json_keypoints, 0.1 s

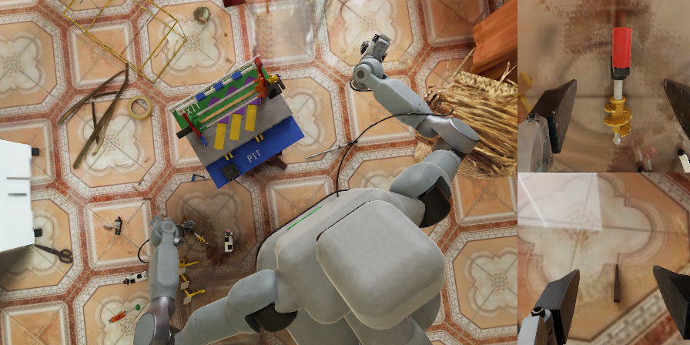R 447 -625 185, 33 -63 -71, -88 -48 1, 57. L 241 437 55, -12 -3 -99, 31 -95 -1, 64. Camera 223 91 1533, 4 -3 -100, -56 -83 0
{"right": {"points": [406.8, -549.7, 269.4, 480.6, -606.4, 184.5, 412.8, -643.0, 185.0]}, "left": {"points": [255.4, 439.6, 174.4, 254.3, 396.5, 54.8, 228.4, 476.5, 55.8]}}

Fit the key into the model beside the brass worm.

{"right": {"points": [403.9, -533.5, 261.1, 472.9, -592.5, 173.5, 401.9, -624.8, 174.0]}, "left": {"points": [255.5, 439.4, 174.3, 254.2, 396.7, 54.7, 228.6, 476.1, 55.7]}}
